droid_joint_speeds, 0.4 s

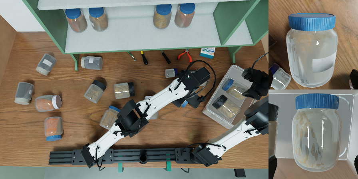R joints -46 128 114 -79 -14 -101, 319 -527 119, 14 21 -97, 81 -58 -1, 92. L joints -58 142 136 -74 -3 71, 292 -184 112, 16 -12 -98, -77 61 -20, 91. Camera 22 34 916, 35 1 -94, -1 -100 -2

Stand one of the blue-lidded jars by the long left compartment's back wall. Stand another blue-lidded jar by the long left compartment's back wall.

[0.02, -0.06, -0.21, 0.24, -0.03, 0.04, 0.00, 0.02, 0.04, -0.09, 0.15, 0.03, 0.01, 0.00]
